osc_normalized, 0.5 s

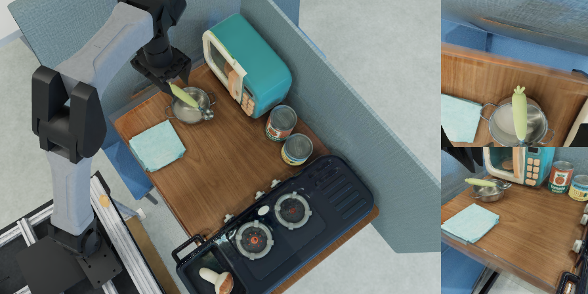R 374 165 98, -2 -1 -100, 98 22 -2, 45. Camera 226 -214 889, 17 24 -95, 81 -59 0

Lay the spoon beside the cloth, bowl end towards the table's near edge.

[0.018, 0.000, -0.003, 0.001, 0.001, 0.033, -0.22]
